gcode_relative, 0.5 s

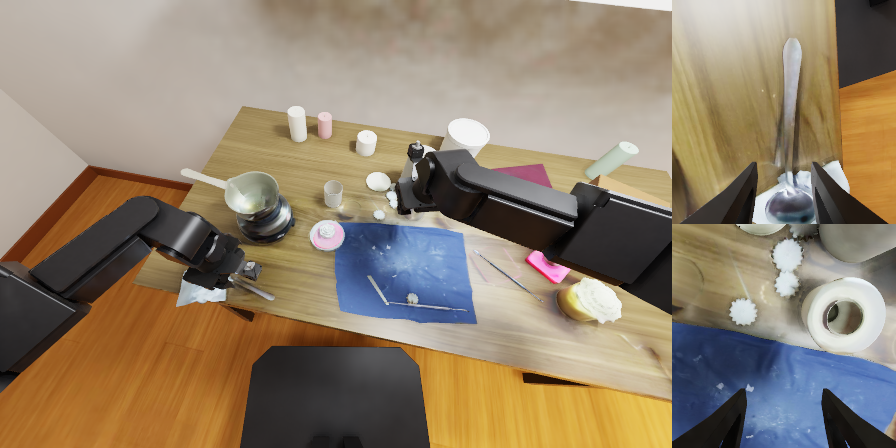R 541 -153 101, 19 4 -98, 15 -99 -1, 51. L 393 232 47, -5 -17 -98, -95 32 0, 35. Base. Camera 216 27 579, 51 -2 -86, 1 -100 2

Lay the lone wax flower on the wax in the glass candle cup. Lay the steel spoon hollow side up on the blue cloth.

T1 G91 G1 X30.9 Y52.7 Z-59.7 A-0.6 B-1.0 C-2.4 S45.7
T2 G91 G1 X0.0 Y0.0 Z0.0 A0.0 B0.0 C0.0 S36.2
M100 (base) 0.0 0.0 0.2
